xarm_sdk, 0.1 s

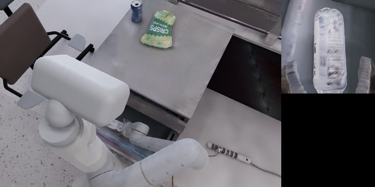R 264 50 -438, 12 58 -81, 98 8 20, 103. Camera -32 -256 970, 37 20 -91, 48 -88 0
arm.set_servo_cartesian([264.3, 50.4, -438.4, 166.3, -33.6, 102.5])
arm.set_gripper_position(476)

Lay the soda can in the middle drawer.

arm.set_servo_cartesian([263.7, 10.3, -392.8, 166.6, -28.6, 102.6])
arm.set_gripper_position(512)
